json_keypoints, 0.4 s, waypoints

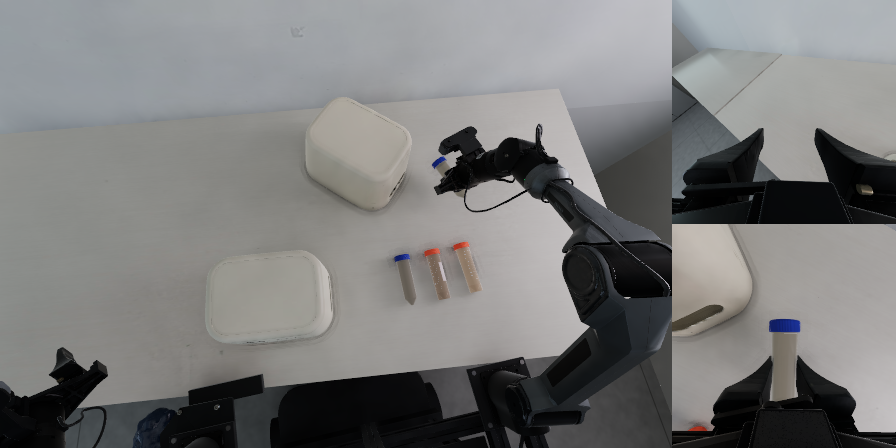R 467 -331 50, 31 11 -94, 33 -94 -1, 28. L 197 436 251, 66 51 -55, 48 -85 -22, 70. Camera 181 9 733, 31 -6 -95, -19 -98 0
{"right": {"points": [429.4, -344.6, 162.7, 458.9, -308.0, 49.7, 474.8, -353.7, 49.4]}, "left": {"points": [117.7, 374.1, 316.8, 218.8, 397.3, 241.6, 175.8, 473.7, 261.0]}}

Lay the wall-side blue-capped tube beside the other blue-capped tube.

{"right": {"points": [428.5, -345.2, 176.3, 459.0, -312.5, 62.9, 472.8, -352.6, 63.0]}, "left": {"points": [118.1, 373.4, 316.5, 219.0, 396.7, 241.1, 176.4, 473.0, 260.9]}}
